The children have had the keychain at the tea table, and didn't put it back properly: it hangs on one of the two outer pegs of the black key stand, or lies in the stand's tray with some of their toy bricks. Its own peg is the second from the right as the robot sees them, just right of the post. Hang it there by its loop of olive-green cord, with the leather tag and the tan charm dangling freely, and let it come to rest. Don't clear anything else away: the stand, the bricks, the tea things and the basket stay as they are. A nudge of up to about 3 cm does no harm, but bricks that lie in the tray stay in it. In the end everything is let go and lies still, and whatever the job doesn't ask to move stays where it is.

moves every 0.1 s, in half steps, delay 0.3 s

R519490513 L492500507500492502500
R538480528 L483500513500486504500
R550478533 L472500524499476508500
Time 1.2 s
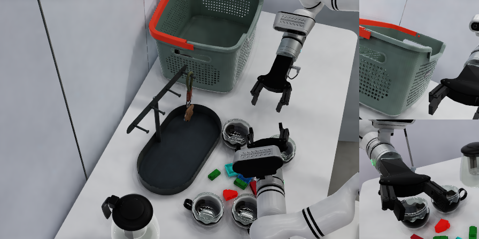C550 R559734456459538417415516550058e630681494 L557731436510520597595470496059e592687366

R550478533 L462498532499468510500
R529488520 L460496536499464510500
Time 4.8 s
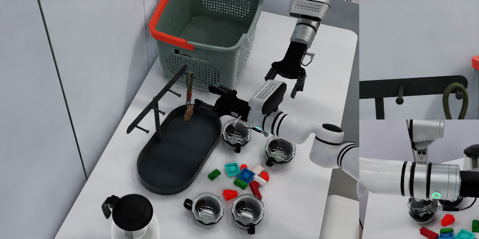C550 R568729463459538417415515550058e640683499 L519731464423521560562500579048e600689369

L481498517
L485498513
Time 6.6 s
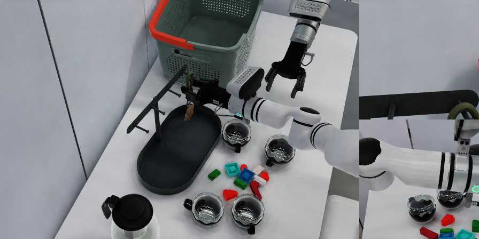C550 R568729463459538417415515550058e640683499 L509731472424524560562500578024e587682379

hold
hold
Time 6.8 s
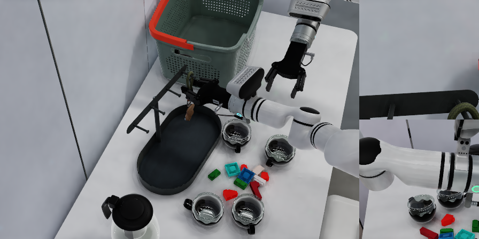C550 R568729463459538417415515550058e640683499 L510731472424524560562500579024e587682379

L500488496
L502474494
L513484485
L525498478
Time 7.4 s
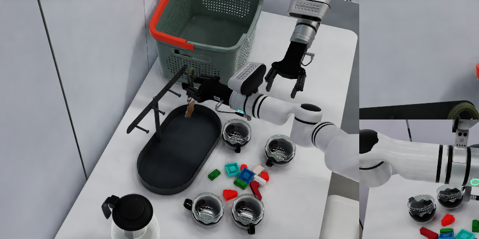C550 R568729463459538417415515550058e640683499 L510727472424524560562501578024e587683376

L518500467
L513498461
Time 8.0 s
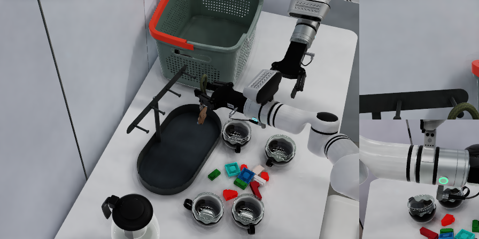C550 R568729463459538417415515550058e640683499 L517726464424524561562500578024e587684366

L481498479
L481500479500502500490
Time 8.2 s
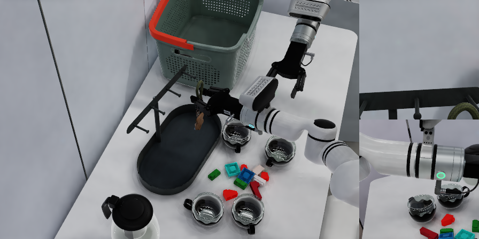C550 R568729463459538417415515550058e640683499 L515727460424524560562500578024e586683363

L489502485
L489502487
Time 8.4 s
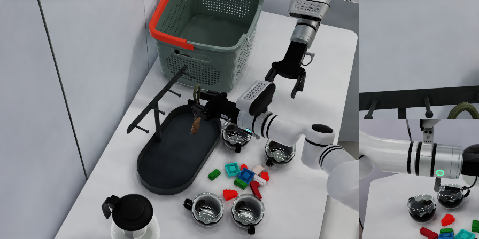C550 R568729463459538417415515550058e640683499 L513727457424524560562500578024e584682361

L493502490
L493502490
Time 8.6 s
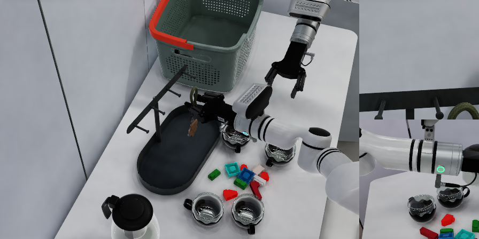C550 R568729463459538417415515550058e640683499 L511727455424524561563499578024e583681359

L493502490
L493502490
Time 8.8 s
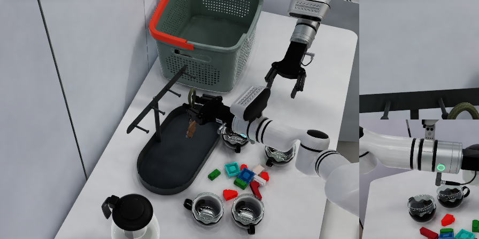C550 R568729463459538417415515550058e640683499 L510727454425524561563500578024e582680358

L495504492
L496504496
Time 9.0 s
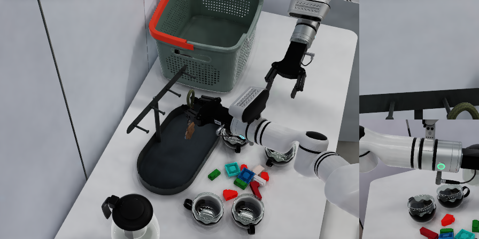C550 R568729463459538417415515550058e640683499 L509727453425524561563500578024e582680357

L500502498
hold
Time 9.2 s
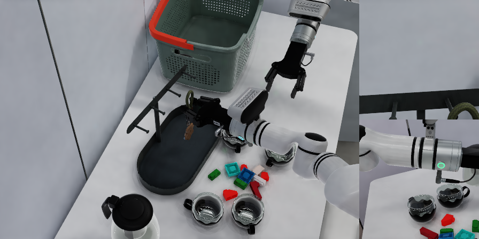C550 R568729463459538417415515550058e640683499 L509727452425524561563500578024e581680357

hold
hold
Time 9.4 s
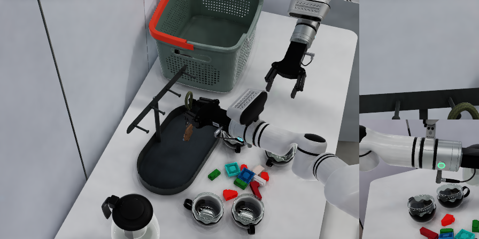C550 R568729463459538417415515550058e640683499 L508727452425524561563500578024e581680357

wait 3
L489506509
L477514519
L474506524
L478500525
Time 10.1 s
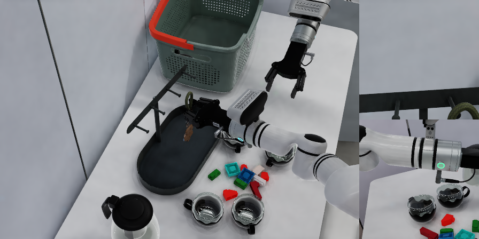C550 R568729463459538417415515550058e640683499 L508728452425524561563500578024e581680357

L479496521
L481498517
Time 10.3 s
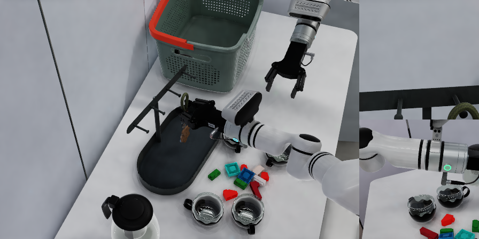C550 R568729463459538417415515550058e640683499 L505729453425525561563500578024e581680360

L487496515
L491502511
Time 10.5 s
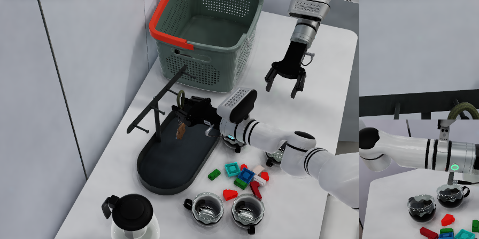C550 R568729463459538417415515550058e640683499 L503729455425524561563500578024e579679363

L493506510
L495508510
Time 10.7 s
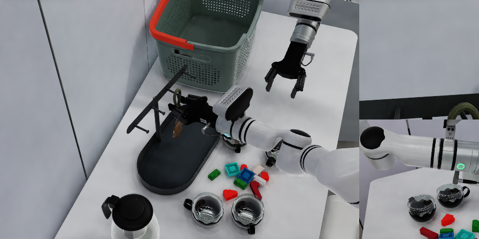C550 R568729463459538417415515550058e640683499 L501729456425524561563500578024e579679365

L497508512
L495508510
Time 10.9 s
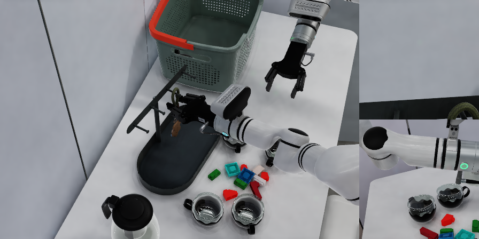C550 R568729463459538417415515550058e640683499 L500730457425524561563500578024e578678366

L497506508
L500502506
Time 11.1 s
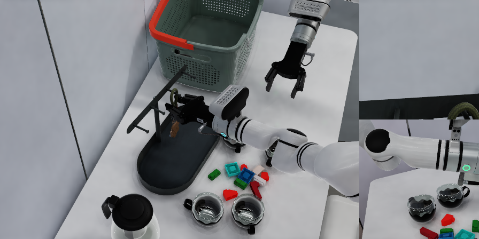C550 R568729463459538417415515550058e640683499 L499731458424524561563500578024e578678368

L502500504
hold
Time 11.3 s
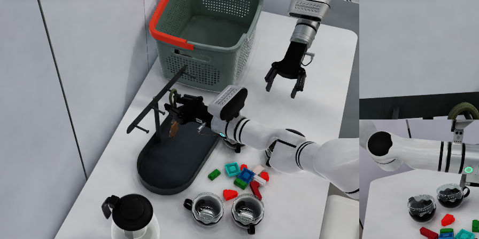C550 R568729463459538417415515550058e640683499 L499732458425524561563500578024e578678369

hold
hold
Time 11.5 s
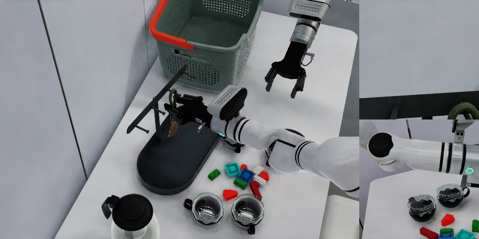C550 R568729463459538417415515550058e640683499 L499732459425524561563500578024e578678370

L502500502500500500523
L502500500500500500523
L502500498500500500519
L502500496
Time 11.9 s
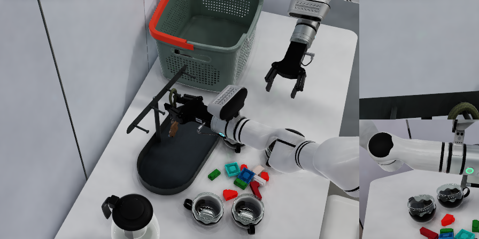C550 R568729463459538417415515550058e640683499 L499732459425524561563500578025e578678370

L513500485
L522498475
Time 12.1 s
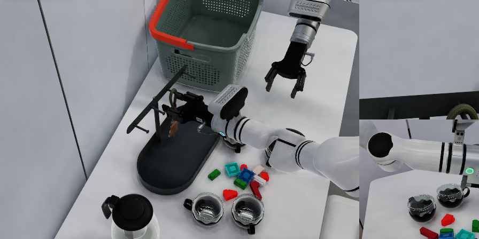C550 R568729463459538417415515550058e640683499 L499732459425524561563500577044e578678370

L530496466
L530492462
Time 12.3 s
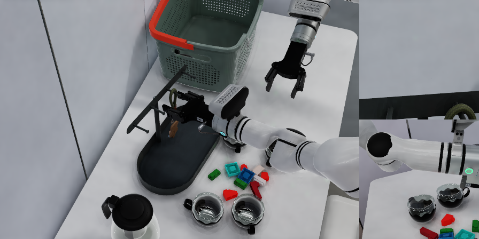C550 R568729463459538417415515550058e640683499 L500731459425524562564500577046e579679369

L528494466
L516498475
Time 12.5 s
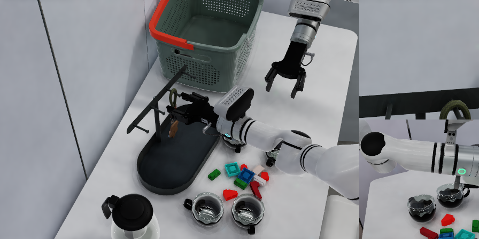C550 R568729463459538417415515550058e640683499 L503731457425524562564501577046e580679365

L511496483
L513492485
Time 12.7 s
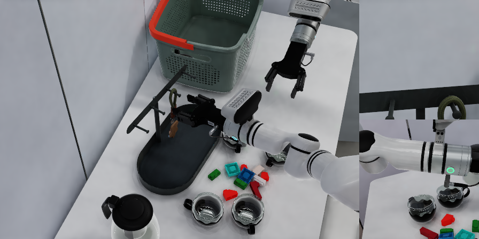C550 R568729463459538417415515550058e640683499 L507730454425524562564500577046e581680361

L513492483
L509496485
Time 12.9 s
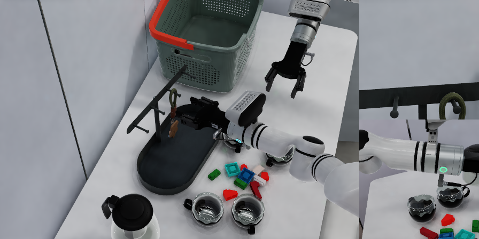C550 R568729463459538417415515550058e640683499 L508729452425524562564500577046e582680358

L507496486
L507496488
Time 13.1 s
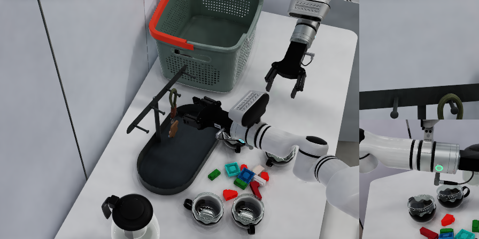C550 R568729463459538417415515550058e640683499 L510728451425524562564500577046e582680356

L507496488
L507496486
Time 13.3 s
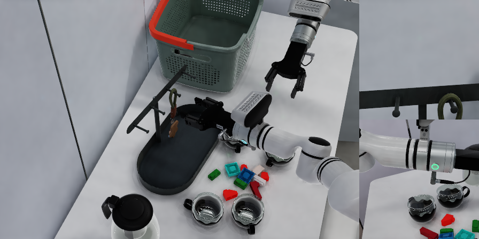C550 R568729463459538417415515550058e640683499 L511727450425524562563500577046e583680354

L505498490
L501500492
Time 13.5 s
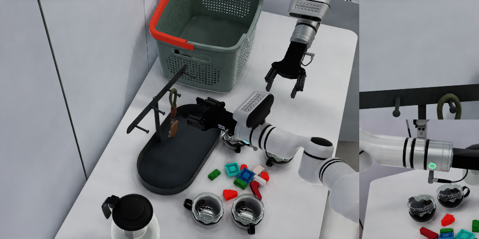C550 R568729463459538417415515550058e640683499 L512727450425524562564500577046e583680353

L498502496
L498502496
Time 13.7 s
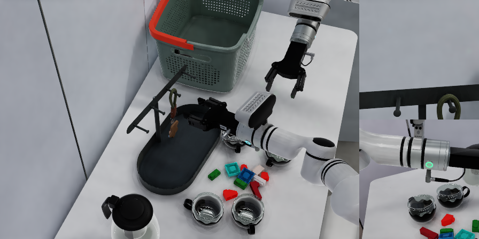C550 R568729463459538417415515550058e640683499 L513726449425524562563500577046e583680352

hold
hold
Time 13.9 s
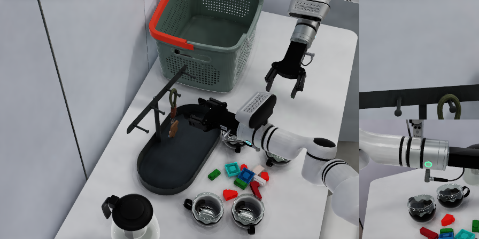C550 R568729463459538417415515550058e640683499 L513726449425524562563500577046e584680352

hold
hold
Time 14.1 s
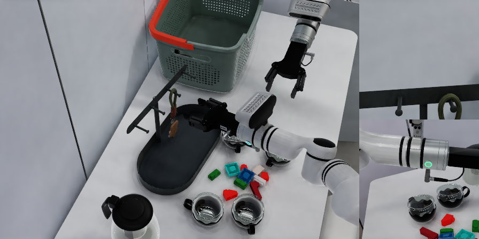C550 R568729463459538417415515550058e640683499 L513726448425524561563500577046e584680352

hold
hold
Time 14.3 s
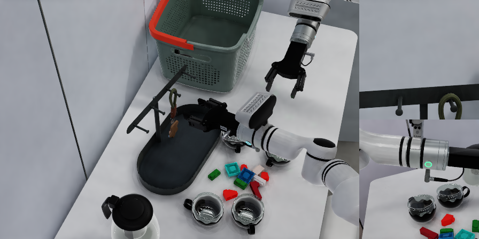C550 R568729463459538417415515550058e640683499 L513726448425524561563500577046e584680352

hold
hold
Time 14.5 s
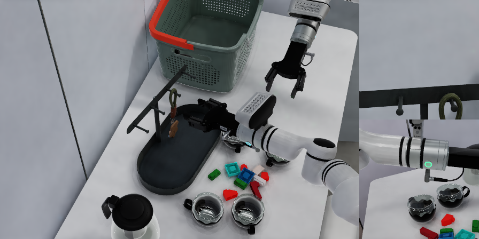C550 R568729463459538417415515550058e640683499 L513726448425524561563500578046e584680352

hold
hold
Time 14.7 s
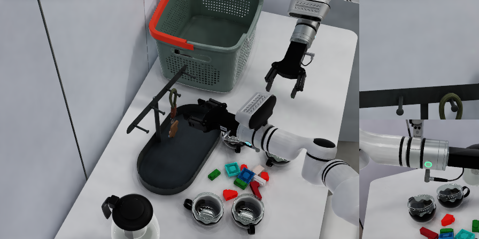C550 R568729463459538417415515550058e640683499 L513726448425524561563500578046e584680352

hold
hold
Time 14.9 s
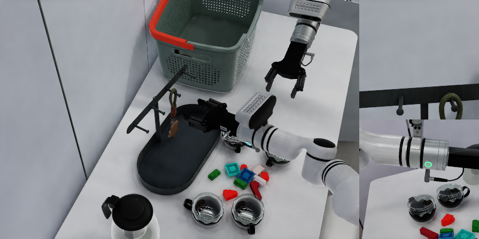C550 R568729463459538417415515550058e640683499 L513726448425524561563500578046e584680352

hold
hold
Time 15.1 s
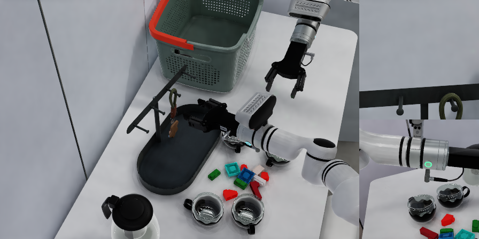C550 R568729463459538417415515550058e640683499 L513726448425524561563500578046e584680352

done
